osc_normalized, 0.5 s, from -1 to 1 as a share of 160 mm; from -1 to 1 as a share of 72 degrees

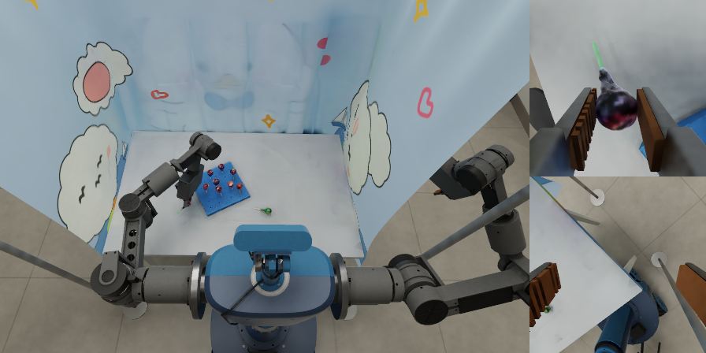R 300 -494 382, 30 1 -95, -67 -71 -22, 68. L 376 313 81, -39 24 -89, 86 -25 -45, 23. Camera -174 26 1229, 50 -2 -86, 0 -100 2

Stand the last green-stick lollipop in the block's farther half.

[0.000, 0.000, 0.000, 0.000, 0.000, 0.000, -1.00, 0.381, -0.089, 0.346, -0.407, -0.092, -0.051, 0.70]
